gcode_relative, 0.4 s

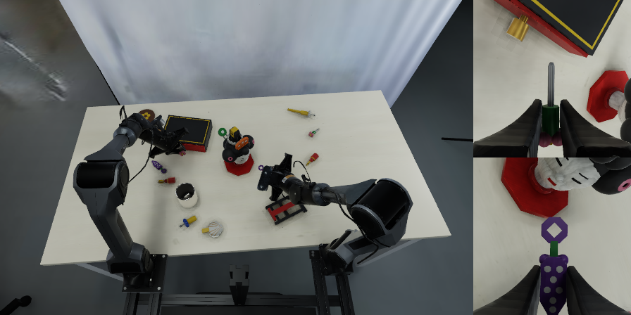R 291 -135 95, 69 24 -68, 71 -35 61, 19. L 394 191 113, 18 -43 -89, 30 -84 46, 13. Camera -161 4 934, 53 -2 -85, -5 -100 -1

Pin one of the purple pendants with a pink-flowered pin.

T1 G91 G1 X-3.3 Y34.6 Z13.8 A0.0 B-6.4 C4.3 S5.2
T2 G91 G1 X-24.9 Y-39.9 Z2.3 A-4.3 B1.7 C-0.7 S0.0
